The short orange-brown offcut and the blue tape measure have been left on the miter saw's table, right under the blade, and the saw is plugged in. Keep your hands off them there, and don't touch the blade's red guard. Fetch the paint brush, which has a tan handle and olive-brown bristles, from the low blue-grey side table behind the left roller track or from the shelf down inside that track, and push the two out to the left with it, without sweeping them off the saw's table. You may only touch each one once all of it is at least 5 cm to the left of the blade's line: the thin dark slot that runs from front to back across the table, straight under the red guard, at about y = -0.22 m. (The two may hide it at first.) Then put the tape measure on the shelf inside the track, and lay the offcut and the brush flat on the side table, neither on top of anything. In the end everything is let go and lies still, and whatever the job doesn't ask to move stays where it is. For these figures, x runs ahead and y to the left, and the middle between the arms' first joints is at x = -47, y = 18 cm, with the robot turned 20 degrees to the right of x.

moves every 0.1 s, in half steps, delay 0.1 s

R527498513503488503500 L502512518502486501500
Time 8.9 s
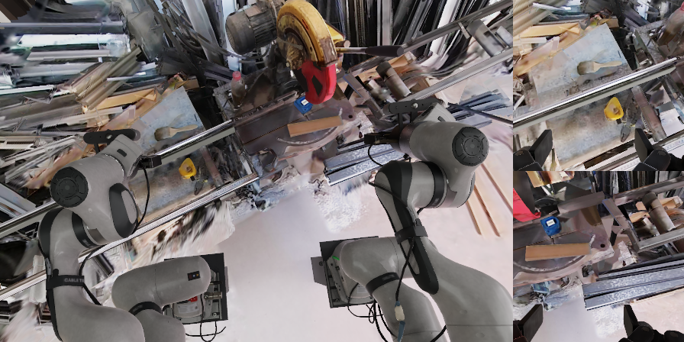C573 R589707340495588546599500512089e593658189 L410707320496589546599499510089e447657174

R552498525507474505500 L503526536501474503500
R559496530507472505500 L503530540501470503500
R573494538509466506500 L504538549500464504494
R577488545509462504500 L502538555501460503494
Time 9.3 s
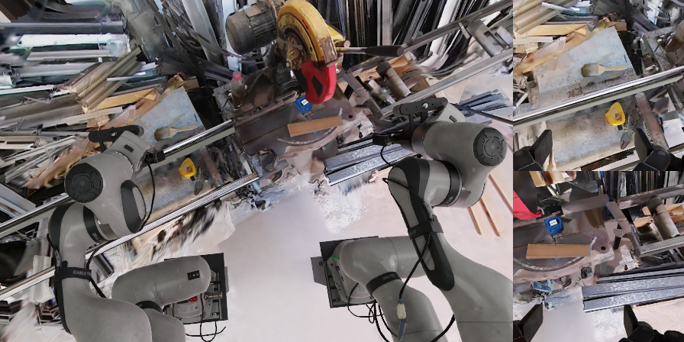C573 R595708341488587547598502521089e595658190 L411709323490588546598501520088e449654177

R569488544509466504500 L502532548502464501495
R573488548509464504500 L503534553502462501500
R579488551510462502500 L504536555504460501500
R572488546509466499500 L504528551504464501500
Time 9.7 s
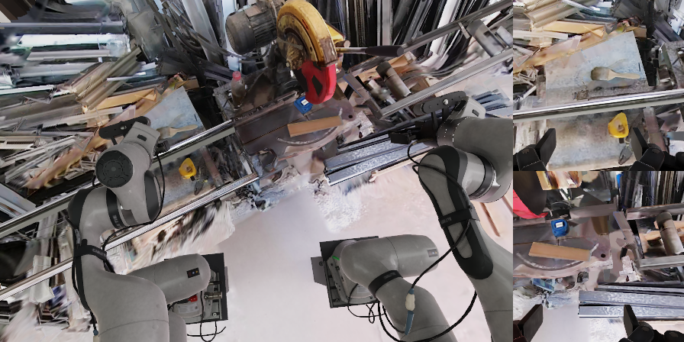C573 R604707346476584548593505537089e604655195 L411715330479587544593503537082e454648185

R579488546508464501500 L506530556504464501494
R585490546508462501500 L506528561504460500494
R574490540506466500500 L506522556503464499500
R578490537506462502500 L504524560502462501500
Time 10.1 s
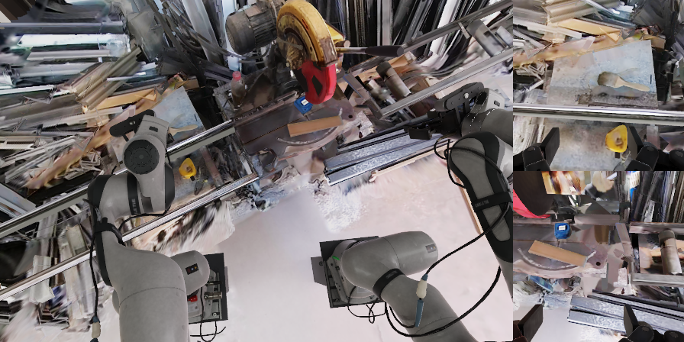C573 R615706352466581549585504552089e613653202 L412721336470586541585504553076e459643196

R581490539506460502500 L505526564504460501500
R571488532505464504500 L502522559504466501500
R576488536507462505500 L503524563503464503494
R579486540507458505500 L504526566503460503494
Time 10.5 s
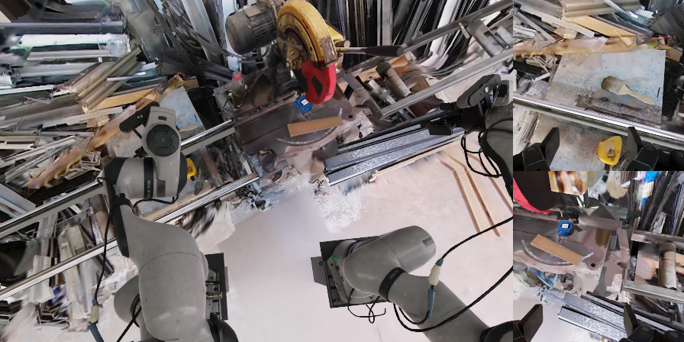C573 R626706356457578545575503566089e624652210 L413726343463586536574504568076e465640208

R568486534507464505500 L502522561503466503495
R573484538508462507500 L505524564503464503500
R577482539508458507500 L504526566505460504500
R570482534506464507500 L503522557503466503500
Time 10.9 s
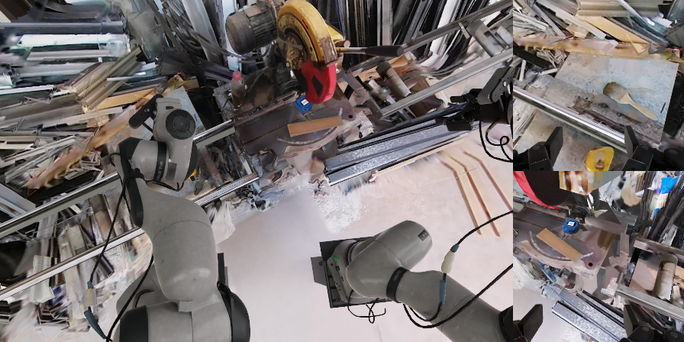C573 R636706361448576540563502578089e634653220 L413731350455584530560504580070e468638221

R575480538508462507500 L504524560503464503494
R579480540508460507500 L505524562503460503494
R570480534508464507500 L504518555501464503500
R550482526506474507500 L507524563501460503500
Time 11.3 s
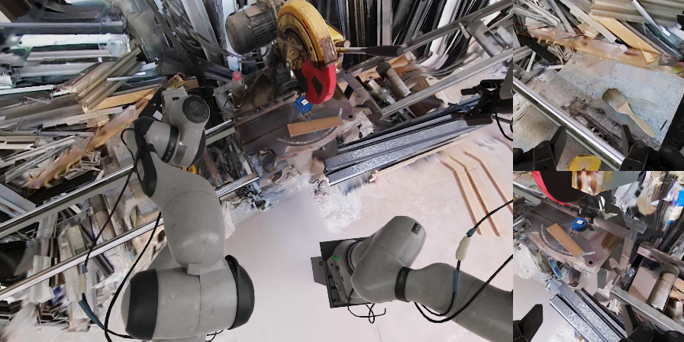C573 R647706366440573532548501588089e643656231 L414736357449583523545504589064e469637235

R527484513505484504500 L508526568503454503500
R514486503503490503500 L508534576505448504495
R510488497504492501500 L509538581504446506495
R510490497504494501500 L508542583504448506493
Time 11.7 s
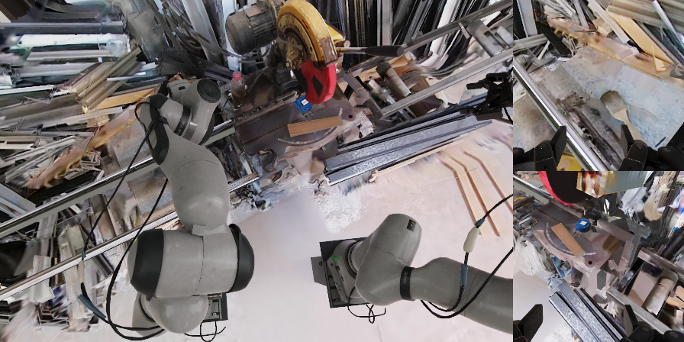C573 R650705368436572529542501591089e647658238 L415743366444582511525503597060e469639250

R507492498504494501500 L506546582503448508500
R506494500 L504534562503458510500
R504498501 L502548559502462512500
L507560559501462513500
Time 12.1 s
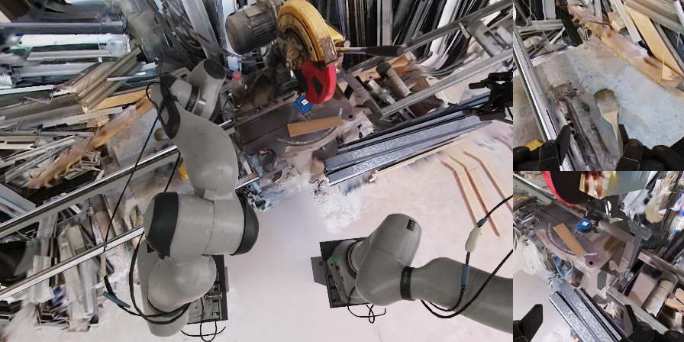C573 R651704368436571529540500591089e647659238 L416749375444583500502502600055e472646267

L508566561501464513500
L504576560501468513495
L503584557500474511495
L502592555500476511500
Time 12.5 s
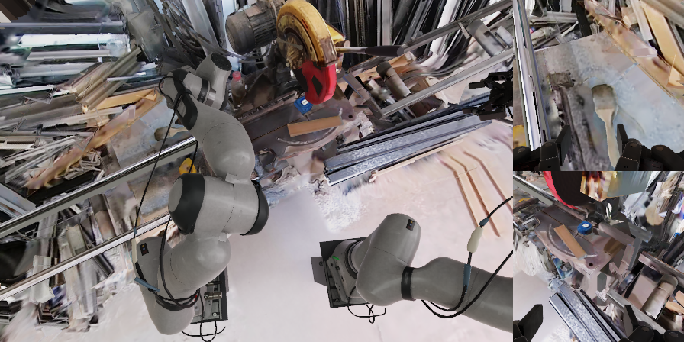C573 R651704368435570529540500592089e648660239 L417759381442581491487501599052e478658278

L503596546501482509500
L505598543502488507500
L506594535500492506500
L505570530500494504500
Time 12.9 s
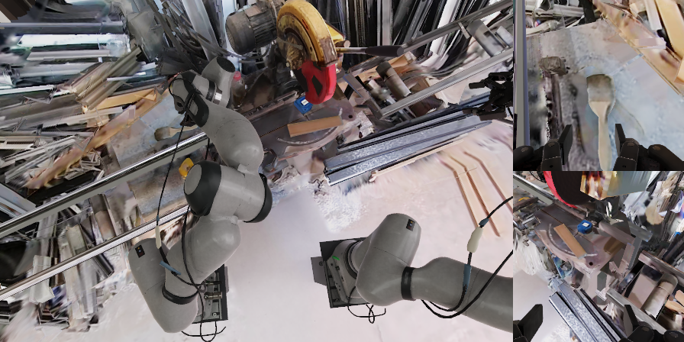C573 R652704368435570529540499592089e648660239 L418773385441580486479501598050e481670286

L505560530
L505550530
L505546530
L506544528
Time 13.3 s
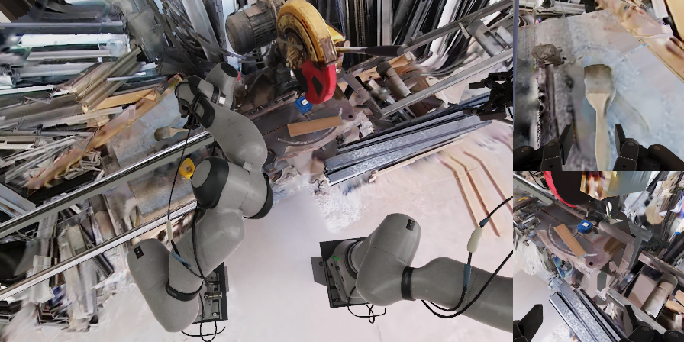C573 R652704368435570529540499592089e648660239 L418782386440578485478503598050e482677290

L504540527
L505534526
L505530526
L506528524
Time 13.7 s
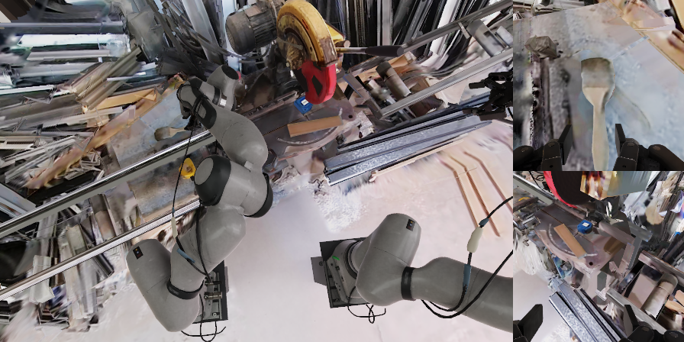C573 R652704368435570529540499592089e648660239 L418787387440578484478503598050e482681292

L506528524
L506528524
L506524524
L506518522
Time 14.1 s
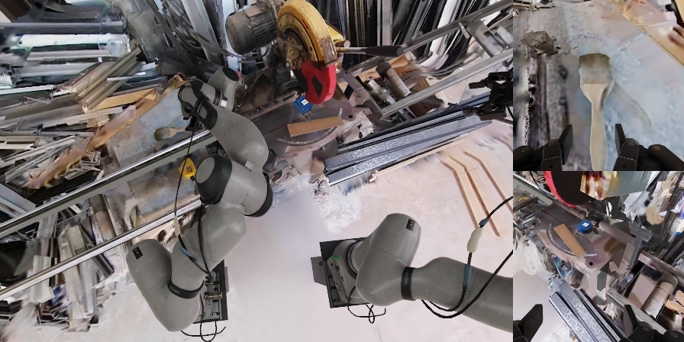C573 R651704368435570529540499592089e648660239 L418790387440578484478503598050e483682293

L505512521
L505510519504498500500
L505508519505498498500
L505508519505498498500
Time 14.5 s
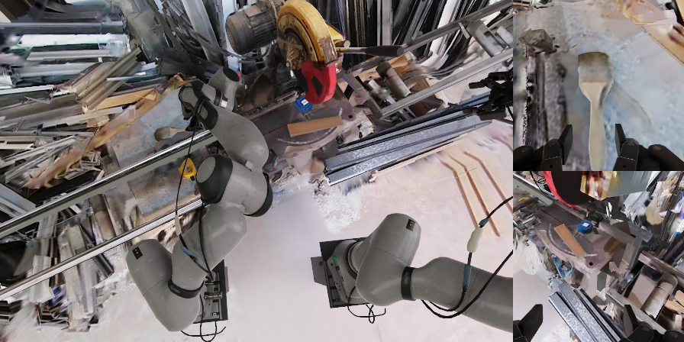C573 R651704368435570529540499592089e648660239 L418790388440578484478502598050e483683293

L504508517
L502508512
L502506507
hold
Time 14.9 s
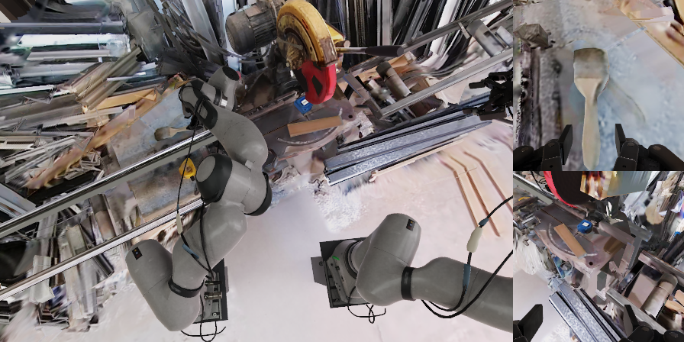C573 R652704368435571529540499592089e648660239 L419791390440579485477501597050e482685294

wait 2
L501496498
L499496497
L499496497
L499496497
L499496497
L499496497
L499496497
L499496497
L501496498
L501498496
L501498496
L501498496
L501498496
L500504496
L496508494500498500500
L493512495
L493516495
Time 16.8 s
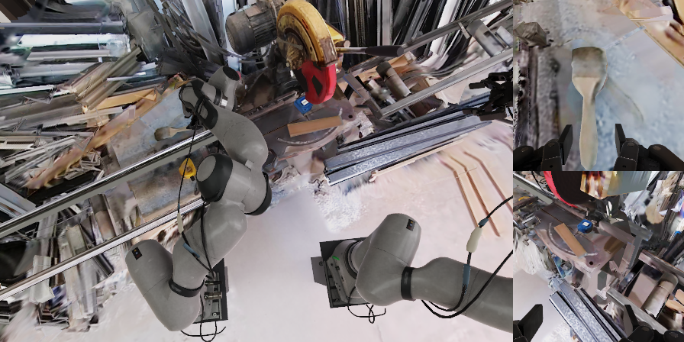C573 R651704368435571528540500592089e648660239 L419792390440579486477500597050e482685295

L491522496
L493524497
L492528499
L493532502
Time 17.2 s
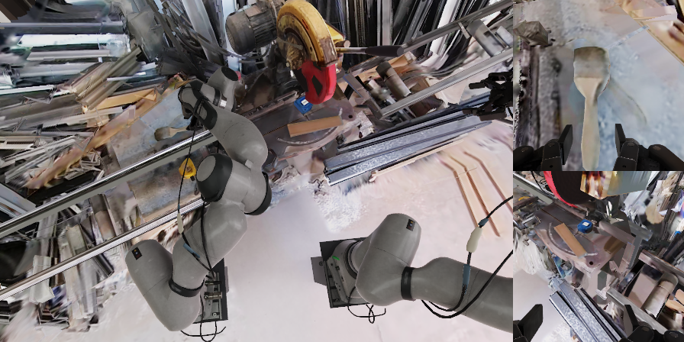C573 R651704368435571528540500592089e648660239 L418793389441579485476501597050e482685295

L495532502
L495534502
L496536505
L496532505
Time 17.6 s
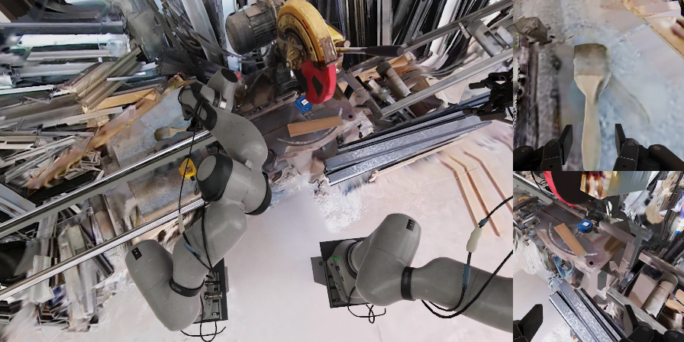C573 R651704368435571528540500592089e648660239 L418795389441579485476501597050e482686295

L496530505
L495528507
L495528507
L495528507
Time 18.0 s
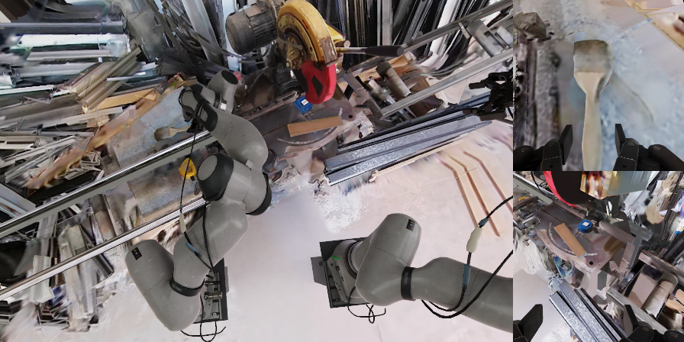C573 R651704368435571528540500592089e648660239 L418797389441579485476501597050e482688295

L496530509
L496530509
L496530509
L496528509
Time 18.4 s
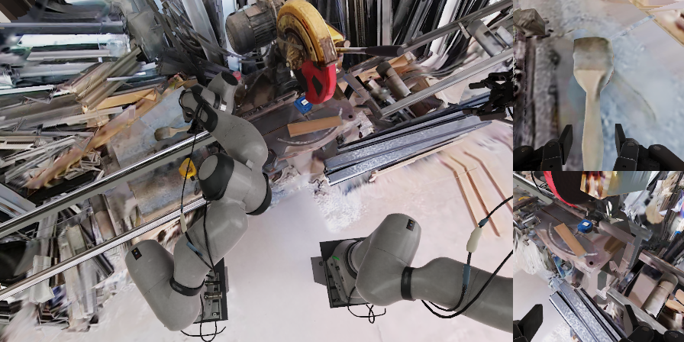C573 R651704368435571528540500592089e648660239 L418799388441579485476501597050e482688296

L498528510
L497530512
L497532512
L497536512
L497540512
L497542512
L497546512
L500500500500500500500
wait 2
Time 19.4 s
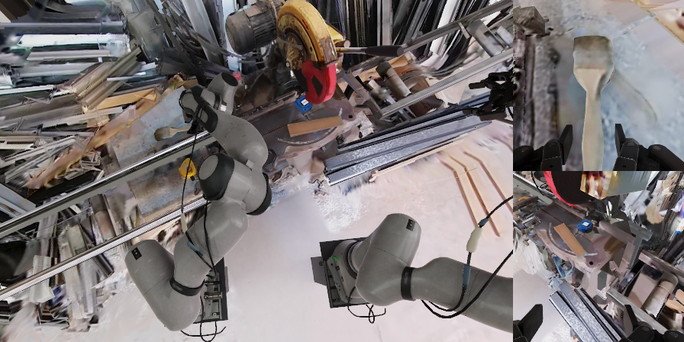C573 R651704368435571528540500592089e648660239 L418799388441580485476501597050e483689296

hold
hold
hold
L498496499499502504500
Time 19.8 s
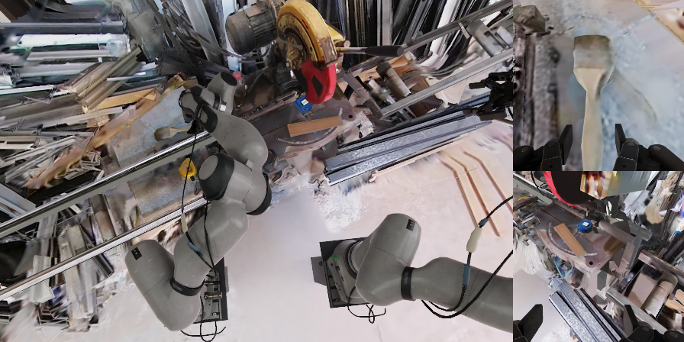C573 R652704368435571529540500592089e648660239 L418799388442580485475500597050e483689296

L496494500498502506500
L496494500498502506460
L494498498498500506460
L493500495498500506460
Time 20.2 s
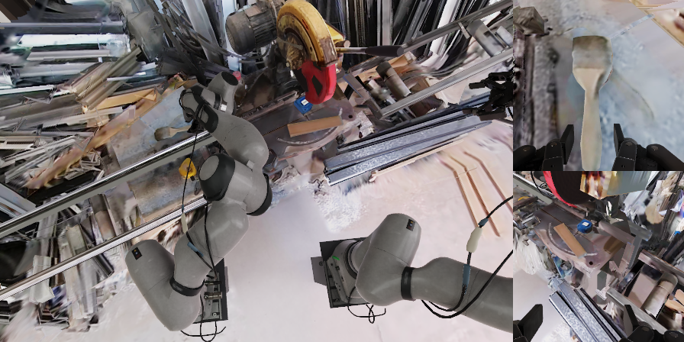C573 R652704368435571529540500592089e648660239 L418798389442580485476500597043e483689295

L493500495496500505461
L493502495496500505471
L494502498499500504471
L496502500499500504471
